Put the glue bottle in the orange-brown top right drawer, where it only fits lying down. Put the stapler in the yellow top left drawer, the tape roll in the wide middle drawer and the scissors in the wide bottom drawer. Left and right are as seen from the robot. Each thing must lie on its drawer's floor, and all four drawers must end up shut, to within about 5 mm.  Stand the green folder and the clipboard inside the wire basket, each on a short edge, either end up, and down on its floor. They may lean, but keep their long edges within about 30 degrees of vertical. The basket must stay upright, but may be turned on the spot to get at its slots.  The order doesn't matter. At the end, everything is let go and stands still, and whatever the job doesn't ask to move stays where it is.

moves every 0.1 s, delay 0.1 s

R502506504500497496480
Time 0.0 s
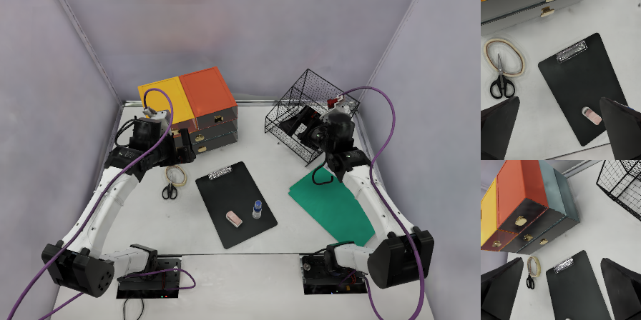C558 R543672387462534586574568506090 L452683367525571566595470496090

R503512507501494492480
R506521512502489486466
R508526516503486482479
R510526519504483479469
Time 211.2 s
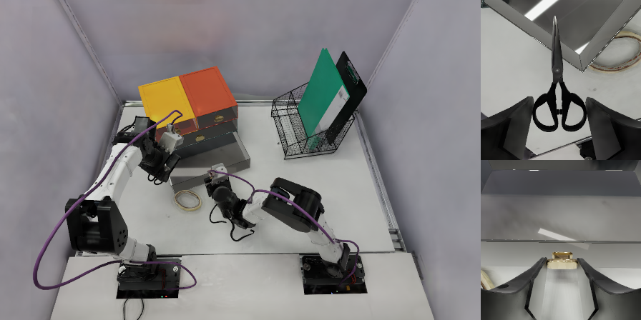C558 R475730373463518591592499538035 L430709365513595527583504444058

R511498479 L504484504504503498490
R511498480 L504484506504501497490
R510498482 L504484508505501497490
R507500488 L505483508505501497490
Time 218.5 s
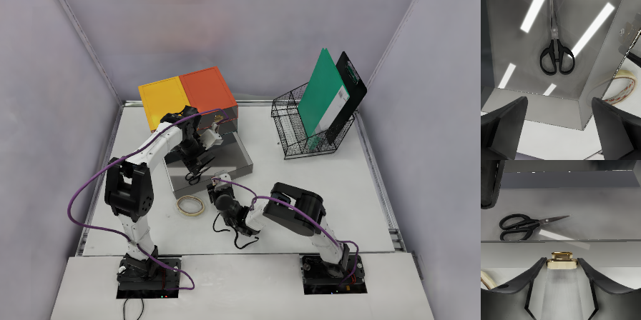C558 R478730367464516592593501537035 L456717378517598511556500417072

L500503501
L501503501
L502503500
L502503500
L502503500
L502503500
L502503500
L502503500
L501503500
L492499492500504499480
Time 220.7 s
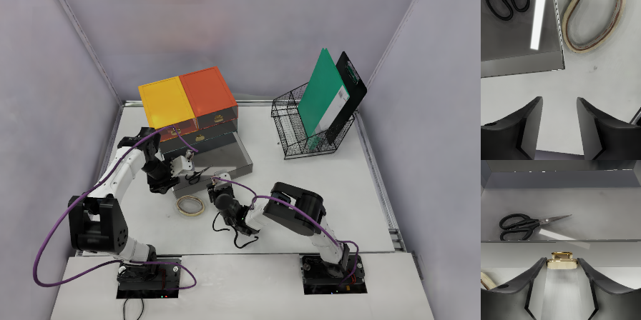C558 R477730368464517592593501537035 L434715354529596505522498402038

R483501539 L493520456498520497500
R481501542 L496522458498519497500
R481501544 L499522462498519498500
R483501538 L502519469498516498500
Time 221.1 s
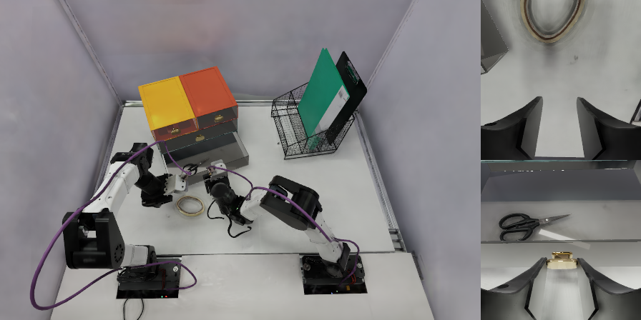C558 R474730377464518592593501536035 L431720344531595500507498400038

R482501540 L502512480498511498500
R482501540 L502506490499506498500
R484500536 L502503494499503498500
R483500539 L502503492
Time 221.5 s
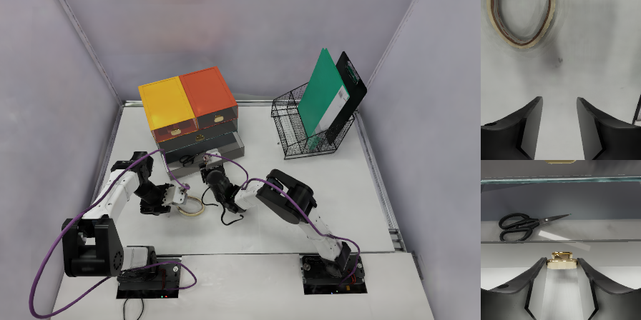C558 R469730388464518592593501536035 L431724338531595496495497400038

R483500540 L502503491497501499500
R485500534 L502503490497501499500
R486500530 L502503491497500499500
R489500525 L502502493
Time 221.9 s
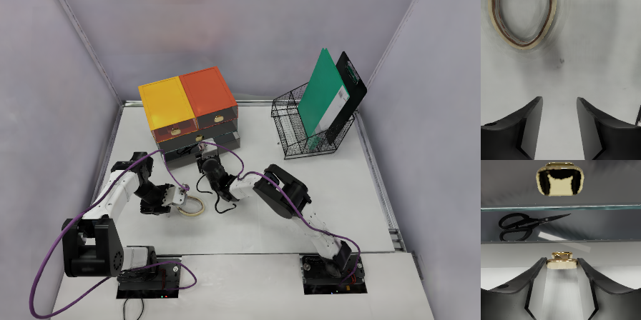C558 R465730400464519592593501536035 L431725338532595496493498400038

R489500524 L501501495
R489500523 L501500496
R491500518 L500500496
R493500515 L500500497
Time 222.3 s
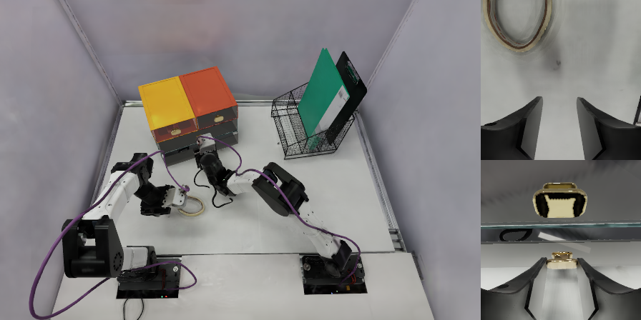C558 R463730405464519592593501536035 L431725337533594495493497400038

R494501511503499499490
R495500509503499499490
R495501508503499499490
R496501507503499499490
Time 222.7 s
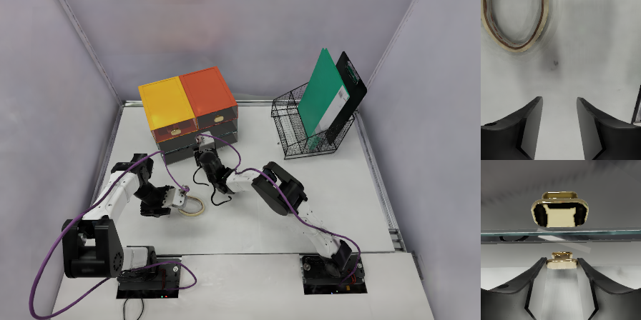C558 R462730406464519591593501536035 L431725337533594494493496400038

R496500507503499499538
R496500507503499499538
R496500506503499499536
R493481508506499503505
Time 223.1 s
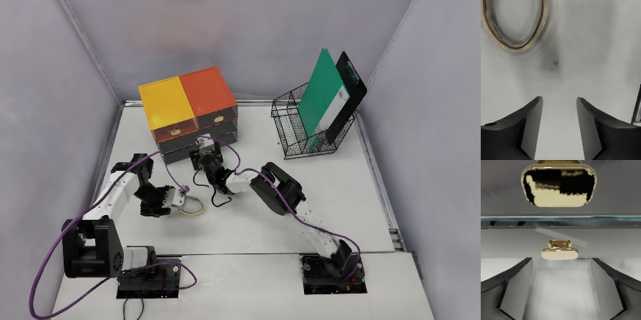C558 R463737406466524591593498536070 L431725337533594494493496400038

R492465509508499506500
R493467508507499506500
R494470507506499507500
R495463501506500507500
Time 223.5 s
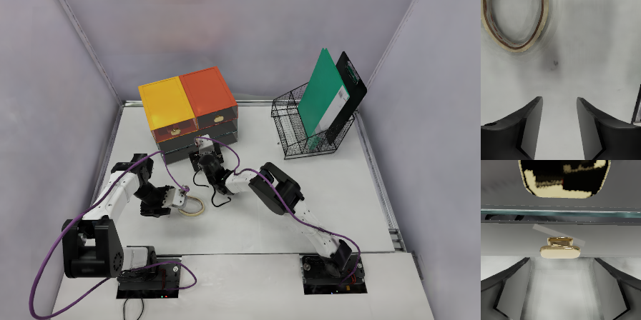C558 R463738407465524591593496537072 L431725337533594494493496400038

R498456496505500506500
R501458489504500505500
R504460483503500504500
R510467474502500504500 L511501501500504500500
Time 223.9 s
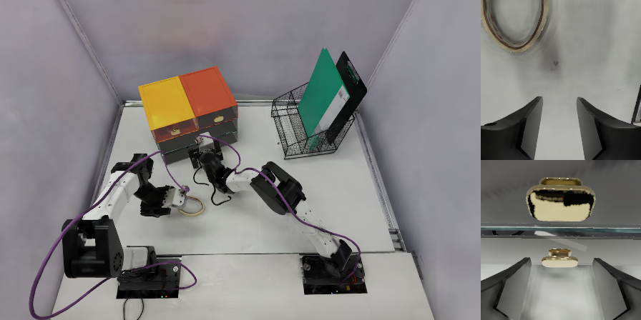C558 R463732407464520591593498537072 L431725337533594494493496400038

R514476468502500503500 L523503501501508500500
R514479470502499502490 L534504502501512500500
R511476477502498503490 L537506503502512499500
R508472486503498504492 L533505505502509499500
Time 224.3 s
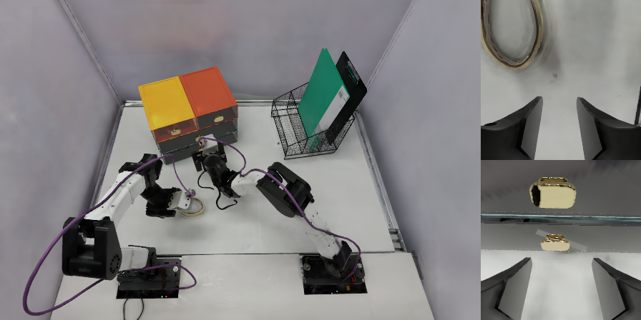C558 R467728401463520591592498538067 L438725336532594491483496401038

R507472491503498505500 L527506506502506499500
R505475492503497504500 L523506506501505499500
R505480492502497503500 L520506506501504499500
R505483493501497502500 L518505506501503499500
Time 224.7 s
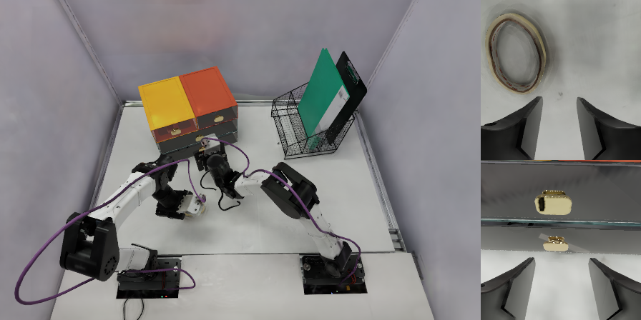C558 R468723399461517590592499540063 L445726335531595489475497403038

R506485494501497502500 L516504506501503499500
R506484495501498502500 L515503506
R507485496501498502500 L514503506501503499500
R507485496501498502500 L514502507501503499500
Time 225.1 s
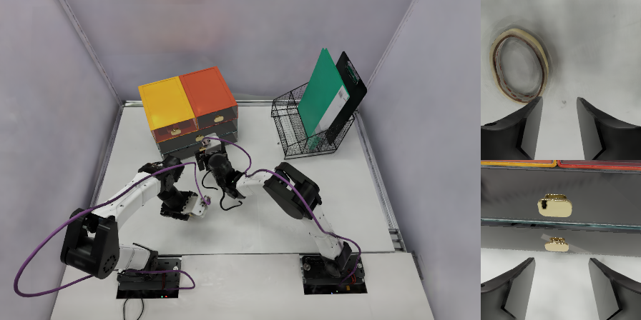C558 R468721398458516589590499543063 L449727335530595488470497404038

R507485495501498502500 L514502507502503499500
R506487495 L511501508
R505488495 L509500509
R504489495 L506500509
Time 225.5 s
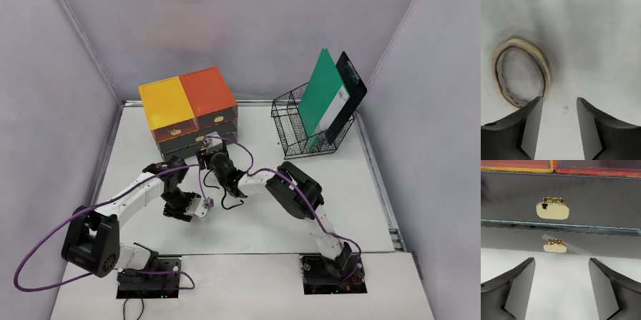C558 R469719398457516589590499544063 L451728335530595487467497405038

R504490495 L506500508
R504490495 L506500508
R503490497 L506500508
R501492498 L505499507
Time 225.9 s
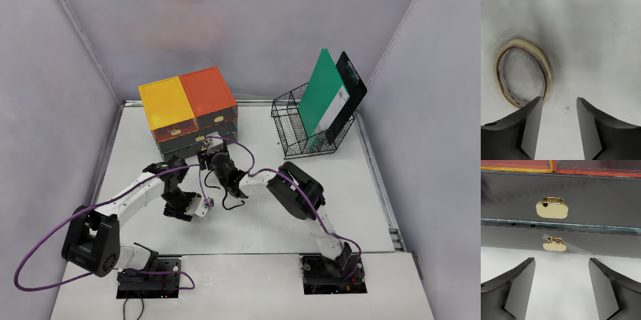C558 R470718397456516589590500544063 L451728335530595487468498405038

R500497499 L504498506
R501503499 L503497505
R501506499 L502498503
R500505499
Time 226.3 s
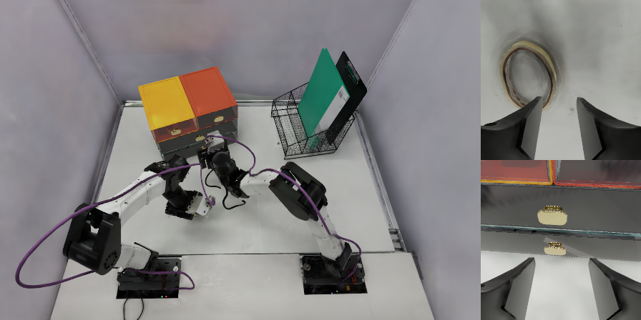C558 R470716397456514589590500544063 L452728337531595489468499405038

R500503500
R499502500
R499502500
R499502500
R499502500
R499502500
R499502500 L500513501499498500500
R499502500 L501526504499496500500
R499502500 L501533504499495500500
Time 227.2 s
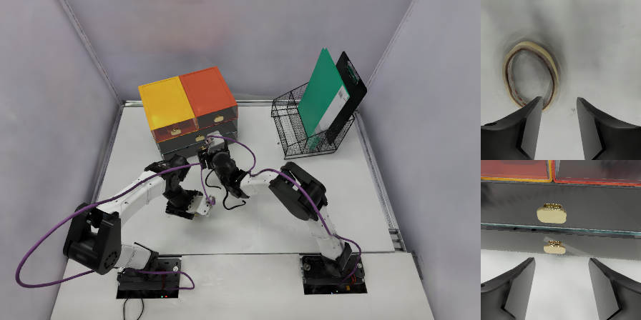C558 R470716397456514589590500544063 L453729338531594489468500405038

L499536502499495500500
L499528502501495500500
L500522504502496499500
L499517503501497500500
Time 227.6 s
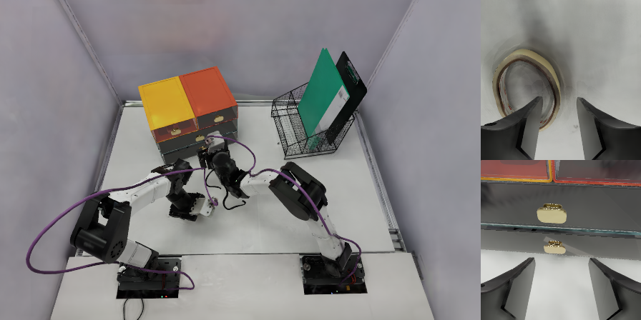C558 R470716397456514589590501544063 L453737338531594489472498404038

L498514501
L497511499
L496508497
L496507495499498501479
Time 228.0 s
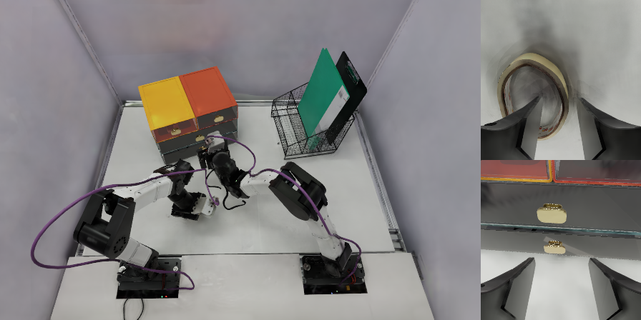C558 R470716397456514589590501544063 L454740340532594491473500404038

L495507494499498501479
L495507493499498501485
L495506493
L496504495
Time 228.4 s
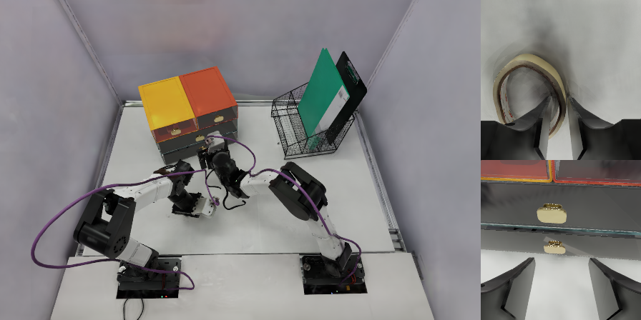C558 R470716397456514589590501544063 L454741340532594491474500404017

L497501498
L497501498
L497501498500500500483
L498501498499500501483
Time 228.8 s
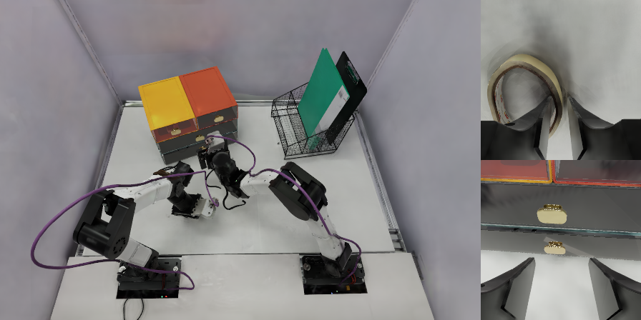C558 R470716397456514589590501544063 L454741339532594491474500403014

R501503500 L499501499499501501490
R501503500 L499501499499501501492
R501503500 L498501499499501501492
R500503500 L498501499499500501492
R500502500 L499495499
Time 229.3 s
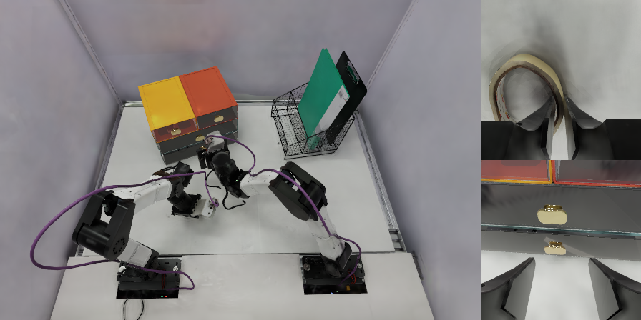C558 R470716397456514589590501544063 L454741339532594491474500403009

L499488499
L499476500
L500464502
L499452506503500499492
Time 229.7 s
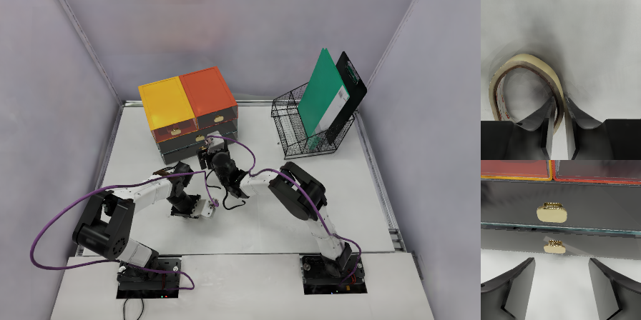C558 R470717397456515589590500544063 L453740338531594488474497403009

L496445507504499498492
R497493498501502501500 L488445505504498497492
R494486495503504501500 L480448503504497496492
R494484496504505501500 L481458501503498496492
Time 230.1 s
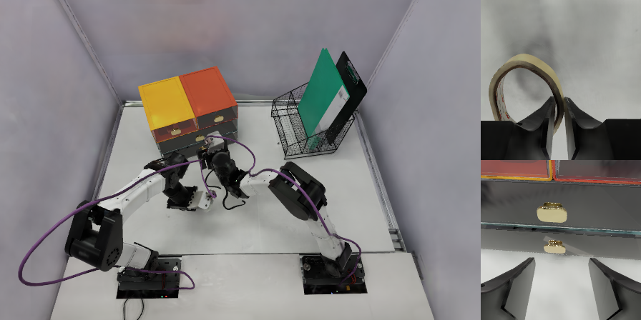C558 R470716397457515589590500544063 L451727341533594493477500403009

R494482495504506501500 L484458505503498494492
R495483494504506501500 L488456510503498493492
R497483496504507501500 L490453516504497491492
R499488500503506500500 L493451521504496491492
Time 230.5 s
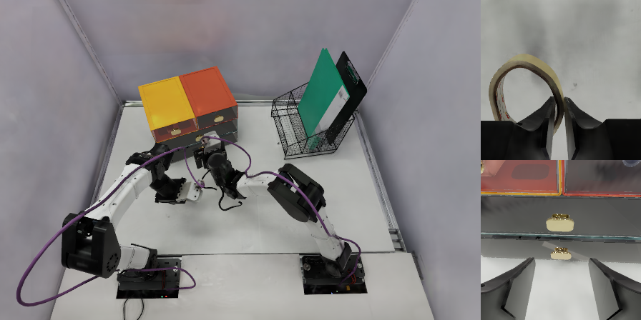C558 R467712396459511591591501541063 L445716343536593497484503401009

R499491504502505499500 L498456520502497491492
R500496506501503499500 L501462518500498491492
R501501506501503498500 L502469514499499492492
R502505505500502497500 L502472510499499493492
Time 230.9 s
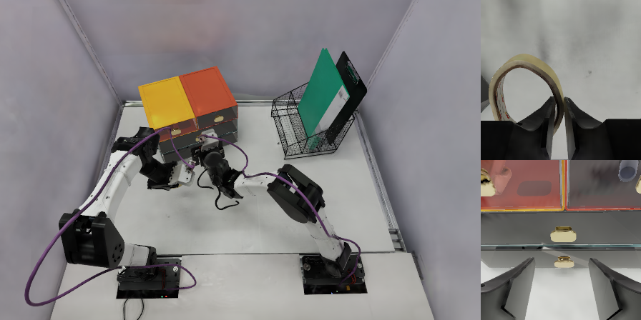C558 R466708397462508592592502538063 L442705350541591502490507401009

R502505504500502497500 L502475507499500494492
R503502504500502497500 L502477506500500495492
R502500503 L502480505500500496492
R502500503 L502482504500500496492
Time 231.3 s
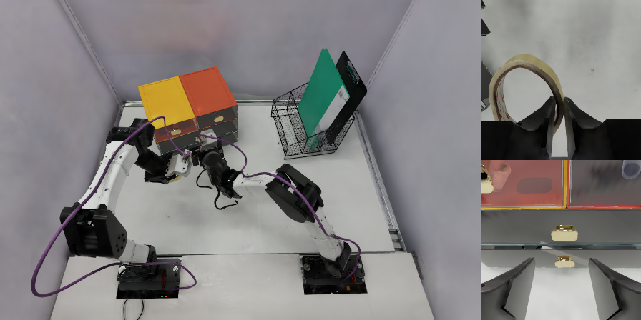C558 R465709397462509592592502538063 L441699353544590501493505400009

R502500502 L502482505501500496492
R502501502 L502482505501500496492
R503502503 L502482506502500496492
R503502503 L502484505502501496492
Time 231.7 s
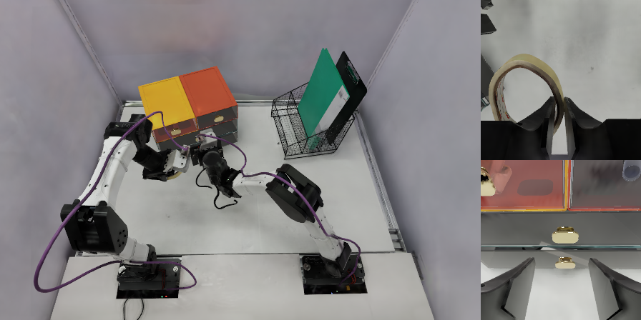C558 R465709397462509592592502538063 L441697355545589500494503400009

R503501502 L503487503502501496492
R503501502 L503490502502501497492
R503500502 L504491501502501497492
R503500502 L504491502502501497492
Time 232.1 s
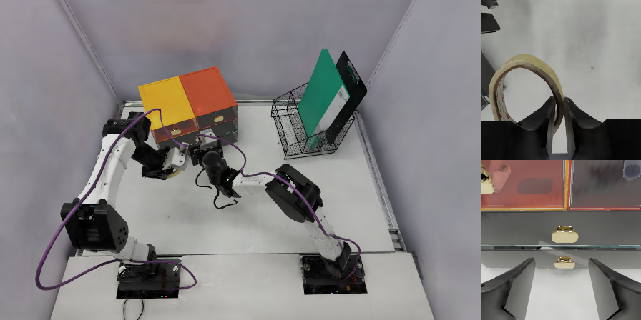C558 R465709398462509592593501538063 L440695355545589500494503400009

R502500502 L504491502502501497492
L503492503502501497492
L502494502
L501498501
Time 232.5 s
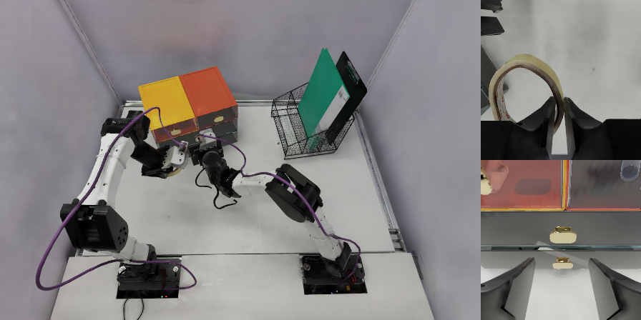C558 R465709398463509593593500537063 L441693356547588501494505400009

hold
hold
hold
hold
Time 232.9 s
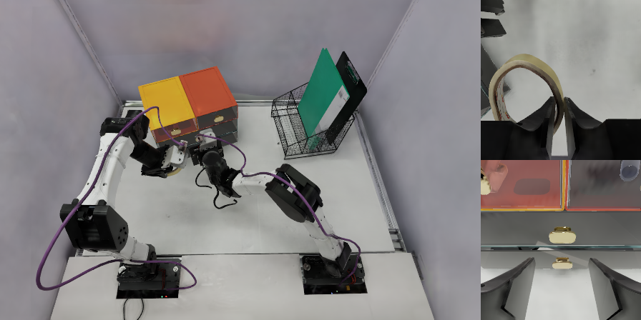C558 R465709398463509593593500537063 L441693356548588501493505400009

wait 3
R497500505
R495501512
R493501518
R492503520
R492504517
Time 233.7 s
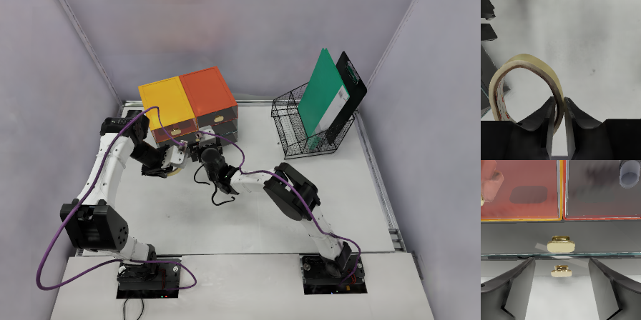C558 R464709402465508593594500535063 L441693356548588501493505400009

R491503513
R492503508500497499500
R493502505500497499500
R494502502500497500500
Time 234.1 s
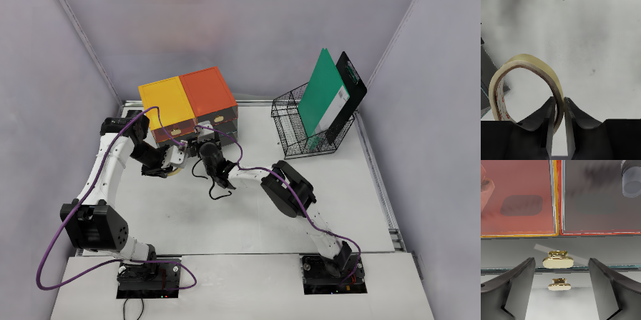C558 R463710407466509594594500534063 L441693356548588501493505400009

R495501500
R496500499500497500481
R496499499500497500481
R497499499500498500486
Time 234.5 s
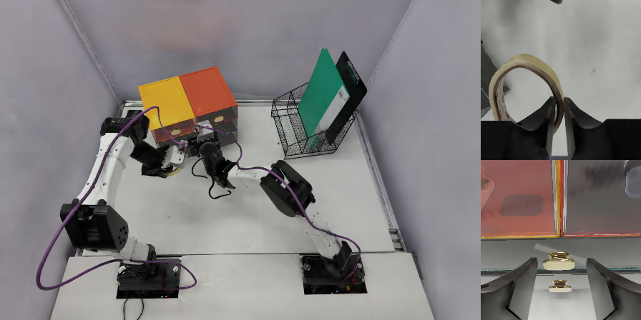C558 R462711408465509593594500535051 L441693356548588501493505400009

R497499499
R498499499
hold
R499500499500499500460
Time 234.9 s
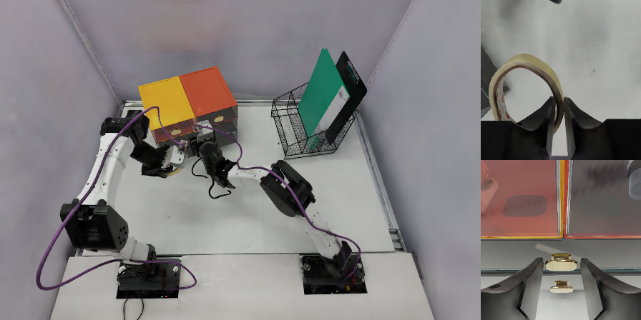C558 R462710408464509593593500536044 L441693356548588501493505400009

R500500499500500500460
R500500500500500500467
R500500500500500500467
R500500500500500500467
R504496491
R507493483
R512494470
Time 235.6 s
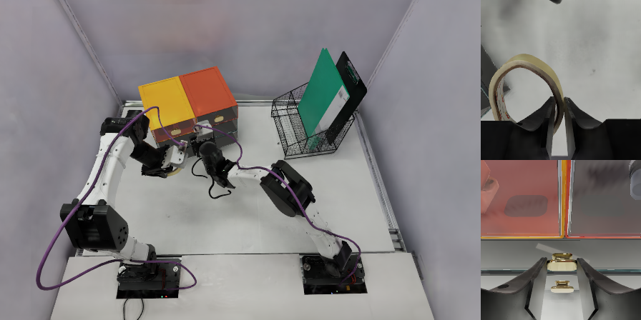C558 R462710408463509593593500537035 L441693356548588501493505400009

R520496459
R519496463
R519496461
R519497460
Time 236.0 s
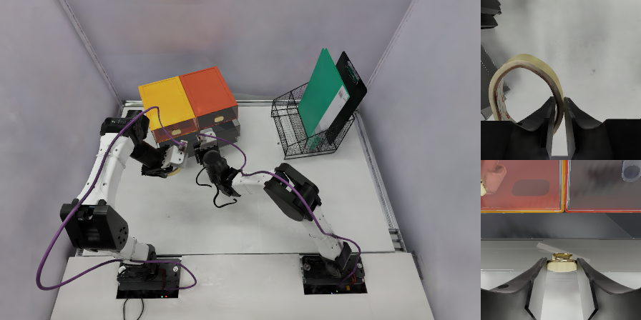C558 R465710399463508592593500537035 L441693356548588501493505400009

R522498453
R519498461
R519499461 L503502510499499503492
R520499459 L507504520498498505492
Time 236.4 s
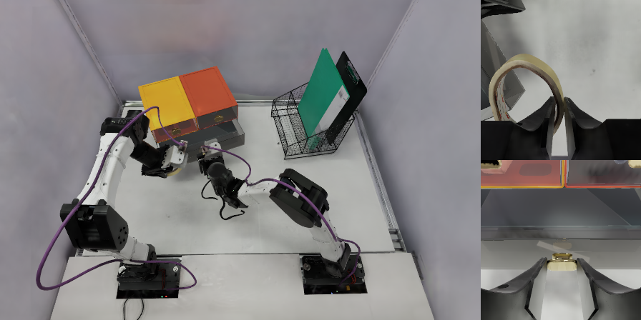C558 R470710388463508592593500537035 L441693356548588501493505400009

R520500459 L508504525498497506492
R518500464 L509502531499497508492
R514500473 L508500531501496508492
R512500478 L507498531502496508492
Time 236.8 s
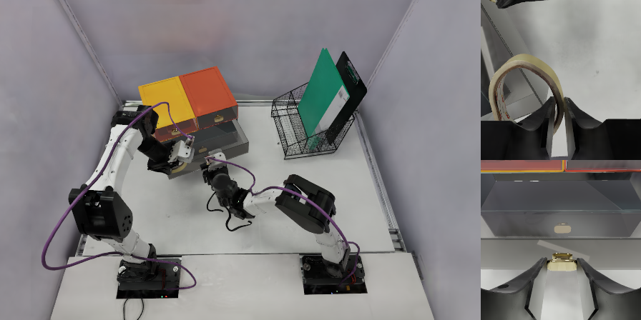C558 R473710378463508592593500538035 L444696361544590497494499400009

R511500479 L506499527501496508492
R511500482 L504498522501496507492
R509502486 L503497518502497506492
R507502490 L502497514501497505492
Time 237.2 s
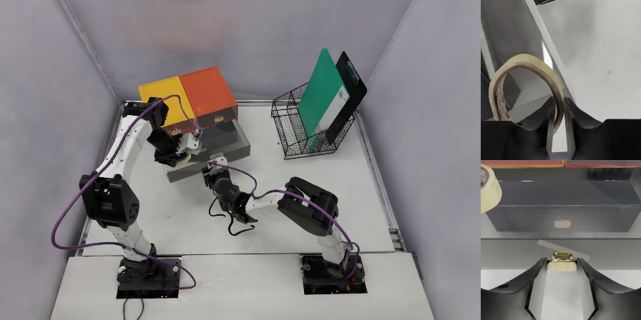C558 R475710375463508592593500538035 L446697369539592497497498400009

R506503492 L502497512501498505492
R506504493 L503497513501498504492
R506505494 L503497512501498504492
R505506495 L503497512501498504492
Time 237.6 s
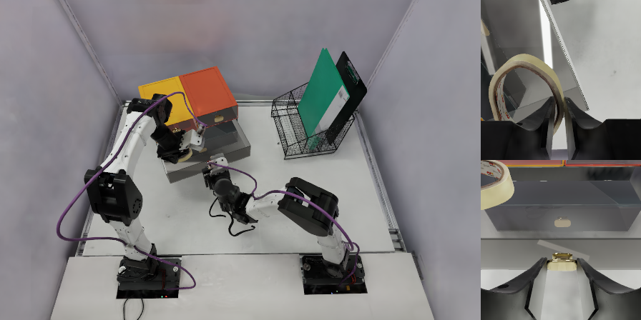C558 R475710375463508592593500537035 L447698372537593497499498400009

R505506495 L502496509502498504492
R505506495 L501496505501499503492
R505506495 L500496502501499503492
R505506495 L500495502
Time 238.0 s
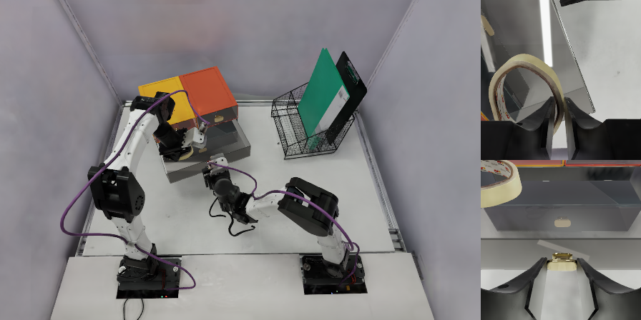C558 R475710375463508592593500537035 L447698374535594498500498400009

R505506495 L500495502
R505506495 L501495502
R504506497 L501496502
R504506498 L501498501
